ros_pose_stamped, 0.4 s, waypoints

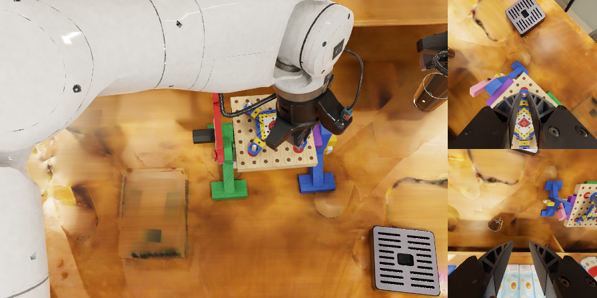R 464 -300 277, 29 3 -96, -5 100 2, 30. L 388 -100 170, -7 -17 -98, -74 67 -7, 19. Camera 94 39 784, 42 -1 -91, -4 -100 0
right_pose: {position: {x: 0.4638, y: -0.3004, z: 0.2769}, orientation: {x: -0.022, y: 0.988, z: 0.013, w: 0.149}}
right_gripper: {position: 0.0301}
left_pose: {position: {x: 0.3883, y: -0.1000, z: 0.1699}, orientation: {x: 0.400, y: -0.912, z: 0.065, w: 0.068}}
left_gripper: {position: 0.0192}

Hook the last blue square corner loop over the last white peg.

right_pose: {position: {x: 0.4637, y: -0.3003, z: 0.2769}, orientation: {x: -0.022, y: 0.989, z: 0.013, w: 0.149}}
right_gripper: {position: 0.0314}
left_pose: {position: {x: 0.3879, y: -0.1009, z: 0.1601}, orientation: {x: 0.398, y: -0.916, z: 0.041, w: 0.014}}
left_gripper: {position: 0.0000}
